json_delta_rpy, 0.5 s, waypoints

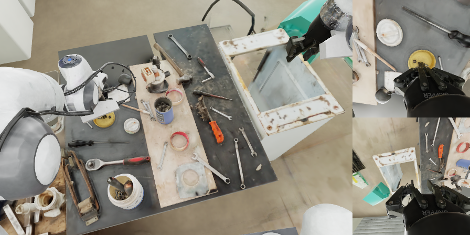R 541 -423 335, 17 -1 -99, 0 100 -1, 49. L 595 266 12, 0 -1 -100, -34 94 0, 4. Camera 117 8 843, 46 -6 -89, -12 -99 0

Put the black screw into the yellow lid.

{"right": {"position": {"x": 0.0, "y": -0.1, "z": 0.2}, "rotation": {"roll": 0.1, "pitch": 0.0, "yaw": 0.0}, "grip": 0.54}, "left": {"position": {"x": -3.2, "y": 0.4, "z": 0.5}, "rotation": {"roll": 0.1, "pitch": 0.2, "yaw": 0.0}, "grip": 0.00}}
